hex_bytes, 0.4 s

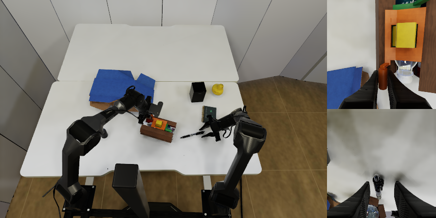R 245 977 480, -63 78 -3, 27 18 -95, 33. L -47 882 532, 24 95 20, -29 26 -92, 12. Camera 997, 2 84 54, 100 -3 0

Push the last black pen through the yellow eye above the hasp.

7D77F97D17FE81080BFFF800800800800800800FFF
